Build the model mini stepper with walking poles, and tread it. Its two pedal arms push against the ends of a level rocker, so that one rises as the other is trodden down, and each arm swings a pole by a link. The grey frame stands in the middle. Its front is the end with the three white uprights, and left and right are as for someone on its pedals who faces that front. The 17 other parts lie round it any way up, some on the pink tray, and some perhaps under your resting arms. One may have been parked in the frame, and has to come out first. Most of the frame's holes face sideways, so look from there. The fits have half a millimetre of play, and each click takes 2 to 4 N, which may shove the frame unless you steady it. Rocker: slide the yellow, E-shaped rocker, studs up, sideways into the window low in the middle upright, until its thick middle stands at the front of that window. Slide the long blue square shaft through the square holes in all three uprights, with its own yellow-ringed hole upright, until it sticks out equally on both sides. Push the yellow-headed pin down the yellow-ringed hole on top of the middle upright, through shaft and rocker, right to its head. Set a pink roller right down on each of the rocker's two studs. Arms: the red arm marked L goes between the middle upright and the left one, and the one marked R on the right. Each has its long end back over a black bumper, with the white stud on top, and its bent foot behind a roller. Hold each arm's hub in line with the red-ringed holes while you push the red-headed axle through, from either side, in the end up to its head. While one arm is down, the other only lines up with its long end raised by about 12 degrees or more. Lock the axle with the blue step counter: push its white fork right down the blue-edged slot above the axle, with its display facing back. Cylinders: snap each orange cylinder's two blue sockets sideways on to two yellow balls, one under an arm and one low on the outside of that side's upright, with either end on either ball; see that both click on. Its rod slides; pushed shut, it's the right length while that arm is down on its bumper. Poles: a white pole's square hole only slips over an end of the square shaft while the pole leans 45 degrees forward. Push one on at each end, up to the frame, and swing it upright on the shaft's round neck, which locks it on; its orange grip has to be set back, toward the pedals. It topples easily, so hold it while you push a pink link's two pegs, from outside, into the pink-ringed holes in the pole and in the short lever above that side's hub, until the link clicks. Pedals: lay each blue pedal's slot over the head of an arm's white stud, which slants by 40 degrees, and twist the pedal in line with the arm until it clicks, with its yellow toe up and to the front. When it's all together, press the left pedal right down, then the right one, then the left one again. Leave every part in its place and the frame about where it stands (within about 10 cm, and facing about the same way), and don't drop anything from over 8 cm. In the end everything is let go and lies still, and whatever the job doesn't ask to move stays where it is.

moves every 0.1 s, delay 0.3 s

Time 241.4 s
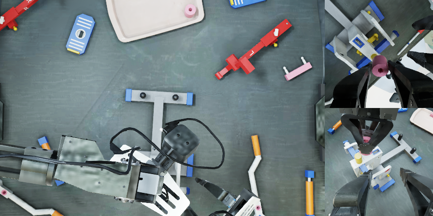C588 R515675216437554556561490579042 L500678218521596482575472440025

R494489491501501509500 L503492496
R496488494501500507500 L502494497
R497488495501500507500 L501496498
R497487494500501508500 L500497500
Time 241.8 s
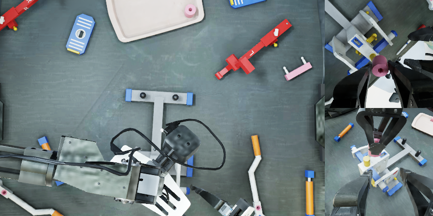C588 R512676213433547558563494577042 L500677218522596481574472439025

R497488493500501508500 L500497501
R496488493500500508500 L500497500
R497488496500500506500
R499487499500500505500 L500498501
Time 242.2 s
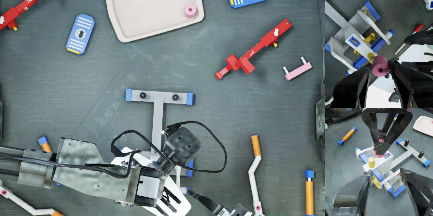C588 R511676211432542559564496577042 L501676217522596481574471439025

R500487499500500504500 L500498501
R501487500500500504500
R501487500499500503500
R500487500499500503500
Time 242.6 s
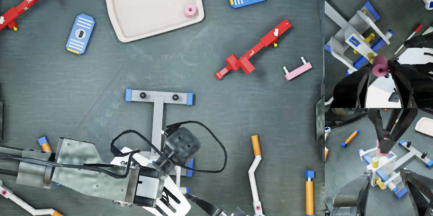C588 R510676209430540560564498577042 L501676217523596481574470439025

R501488500
R500491501
R500494500
R500497500
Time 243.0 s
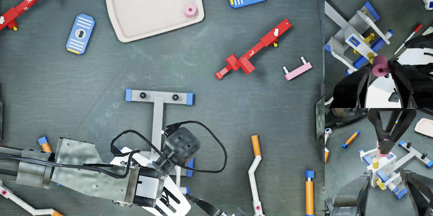C588 R510675209430539560564499576042 L501675217523596481574470439025

hold
hold
hold
hold
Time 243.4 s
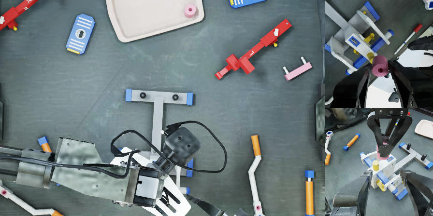C588 R510673209429538559564500576042 L501675217523596481574470439025

R493503506
R487507511
R484509515501501500500
R488510515
R490509511
R491509509
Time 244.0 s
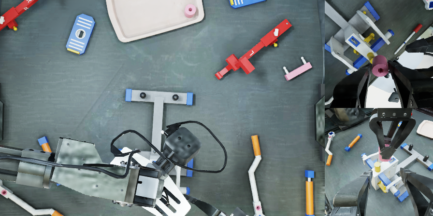C588 R508673210428538558564501577042 L501675217523596481574470439025

R491510510
R492509508
R493509509
R493509508
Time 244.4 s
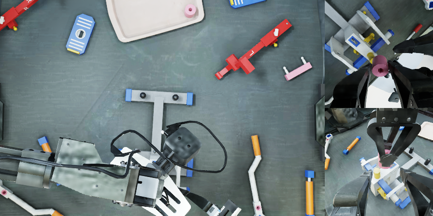C588 R505674213429538559564501577042 L501675217523596481574470439025

R492509509
R493508508
R495508507
R497506505
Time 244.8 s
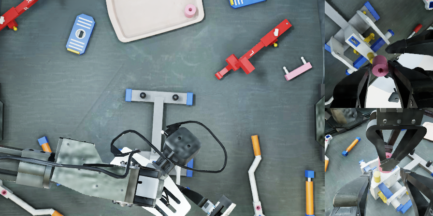C588 R503675215429537559564501577042 L501675217523596481574470439025

R498506505
R498505504
R499506505
R499506504
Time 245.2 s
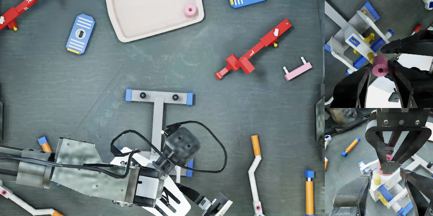C588 R502676216429537559564501577042 L501675217523596481574470439025

R499505503501501499471
R500503502500501499471
R500501501500500499483
R500501501500500499491
R500501501500500499491
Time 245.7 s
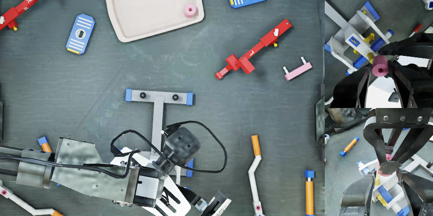C588 R501677216429538560565500576026 L501675217523596481574470439025

R500501501500500499491
hold
hold
hold
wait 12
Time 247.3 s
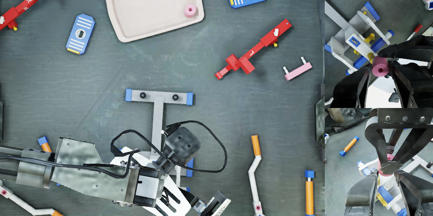C588 R501677216429538560565500576023 L501675217523596481574471439025

L500499500499500500514
L500500499499500500513
L500500499500500500509
hold
R500498498
R501498498
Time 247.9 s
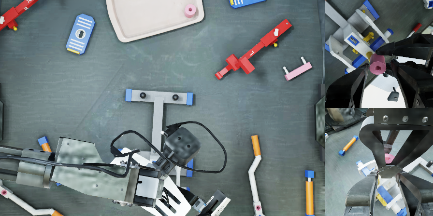C588 R501678217430539560565500576023 L501675217523595480574470440036

R500498498 L496487504
R500498498 L493473507
L490465508501501499500
R500498498 L490465511501501497500
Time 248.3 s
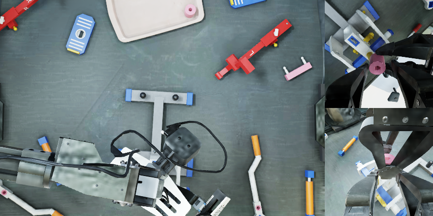C588 R501678217430539560565500576023 L500675217523595481574470439036

L489474513503502493500
L487481515505504490500
L480489518507506487500
L475492518508508485500
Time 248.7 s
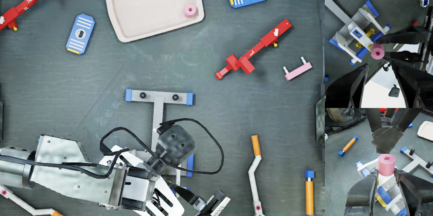C588 R501678217430538560565499576023 L497665219525595481572469438036

R503494492503501503490 L472495519510510484500
R506490485506502505490 L471497518511511483500
R510504478507501506490 L472501516511510485500
R513520476506500506490 L473504513510510487500
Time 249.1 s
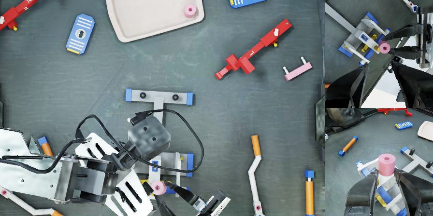C588 R501677217430538560565499576023 L491658225540591486561462430036

R510524481505500504490 L479507509508508491500
R512526484505500504490 L478510510509509490523
R513528485506499505490 L475511511511511488523
R515529484506498506490 L471513510512512486513
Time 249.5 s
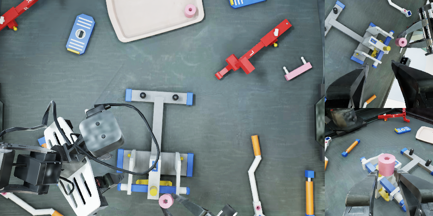C588 R505679210428529563566498575023 L481655231556582491545461420036

R517530483507497506490 L471515510512512486500
R513530488507497507490 L470519509513513487500
R509533492506496507490 L471521507513513487500
R499529501504497505490 L472525506513512487500
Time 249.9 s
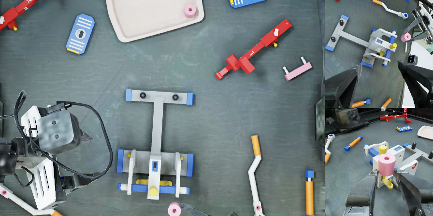C588 R510687204425520563565499576023 L472655236570572493528464411058

R492526509503499503490 L472527504513513487500
R488521514 L474529502513512488500
R487517517 L477528501512511490500
R489512514 L484525499510509494500
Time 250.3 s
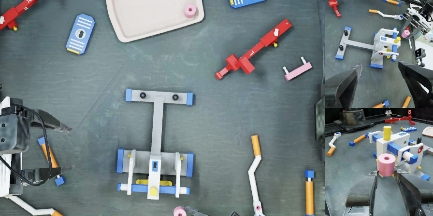C588 R512697200421510560561500579023 L461658239582557492508474404058

R492508513 L487524499508507496500
R494507513 L489523498507506497500
R495507514 L490521497506506498500
R497507515 L493519497505505499500
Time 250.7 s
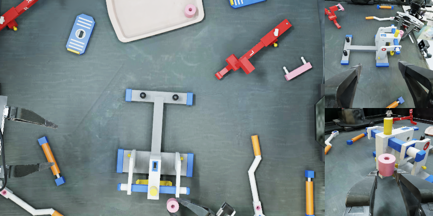C588 R508702204421509560561499580023 L453663240589545488494487401058

R498507512 L495517498503503501500
R499506508 L496518498503503501500
R500505507 L495519498504503501500
R501505507 L495518498504504500500
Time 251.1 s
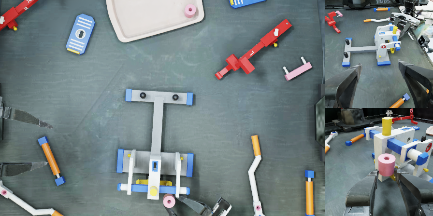C588 R506702206421509560561500580023 L450666239591539486488493401058

R501504506 L495518498504504501500
R501504507 L497516498503502502500
R500503506 L499514499501501504500
R501503503 L500513499501500504500
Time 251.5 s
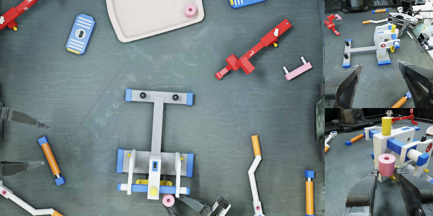C588 R506702207421509560560500580023 L448668239592536484484497401058

R501502502 L500513500501500504500
L500512499501500504500
L500513499501500504500
L500511499500500504500
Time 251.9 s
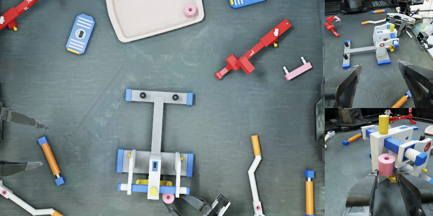C588 R506703208421509561561499579023 L448668239592535483483498402058

L500508499
L500504499
L500502499
hold
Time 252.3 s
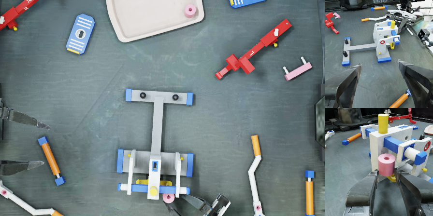C588 R506704208421509561561499579023 L448671239591538484483498401058

hold
hold
hold
R500499504500499499490
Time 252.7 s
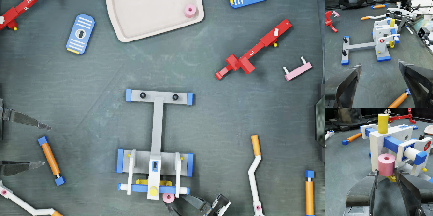C588 R506704208421509561561499579023 L448671239591538483483498401058

R500499507
R499496506
R497493506
R497493507499499501490
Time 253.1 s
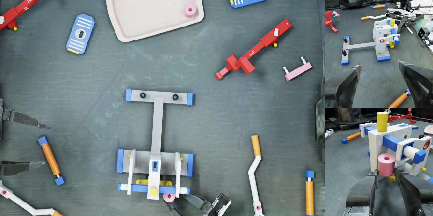C588 R507705209421510561561498579023 L448671239591538484483498401058

R497493506
R497493506
R497493507
R497494505
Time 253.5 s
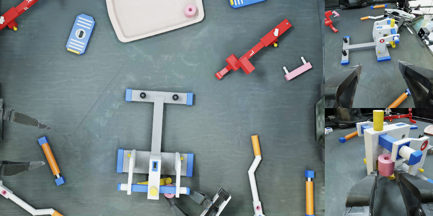C588 R507705211421510560560497580023 L448671239591538483483498401058

R497494503
R497494502
R498494502
R497494502
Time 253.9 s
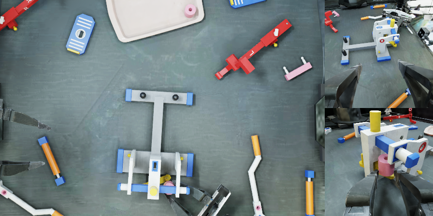C588 R507705212420510560560497580023 L448671239591538483483498401058

R497494501
R498495502
R498498501
hold
hold
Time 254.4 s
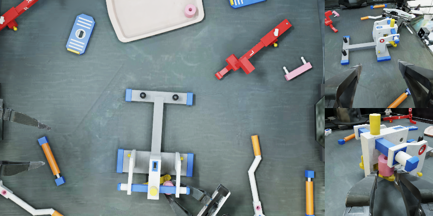C588 R506704213420510560560498580023 L448671239591538483483498401058

hold
R500499498
hold
R500500500499500499490
R500499499498500497490
R501500501497500496490
R501500502497500495490
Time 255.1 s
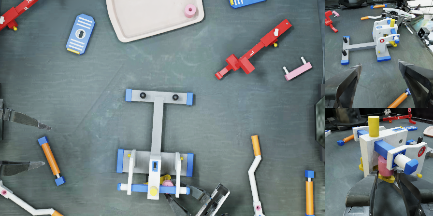C588 R506703213421510560560498580023 L448671239591538483483498401058

R501501503498500495490
R500501505498500495490
R500501505498500495490
R500501505498501494490
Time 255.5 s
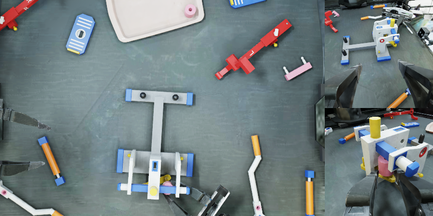C588 R506703213420515559559500580023 L448671239591538483483498401058

R500500505498501495490
R500500506498501496490
R499499509
R498500513
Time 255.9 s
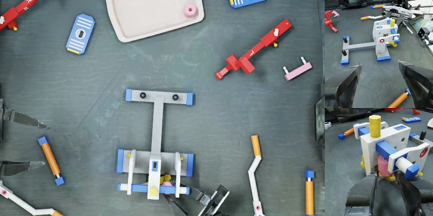C588 R506703213421522557559499581023 L448671239591538483483498401058

R498499514
R497499513
R497498512
R497499512
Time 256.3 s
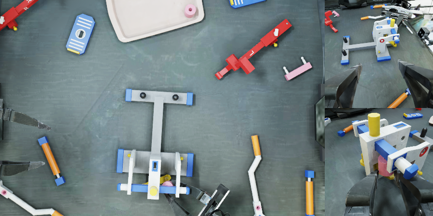C588 R506704213421525556558499582023 L448671239591538483483498401058

R497498512
R497499512
R497498511
R498499509
R499499506
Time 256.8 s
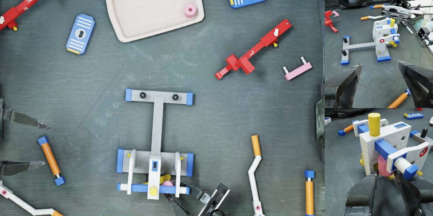C588 R506704213421525556557499582022 L448671239591538483483498401058

R500499498
R501500492
R503502489
R503502490
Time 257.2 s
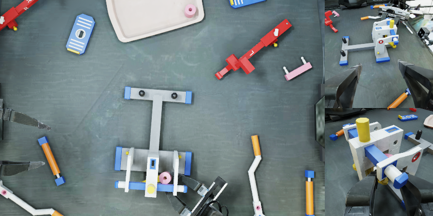C588 R505703218423525560561499579022 L448671239591538483483498401058

R502502493
R501501497
R501503498
R501502498
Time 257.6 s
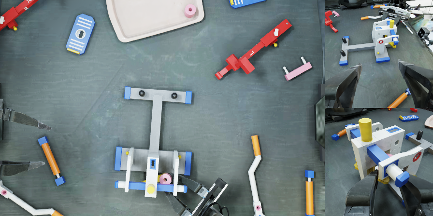C588 R505703217423524558560499580022 L448671239591538483483498401058

R501502499
R501501498
R501502498
R500501498
R501501498
R500501498
R501502498
hold
hold
R500501498
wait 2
R500500500501501500490
R499501501502501501490
R497500501502502502490
R497498505502504503490
R496498510501504502490
R496497510500504501490
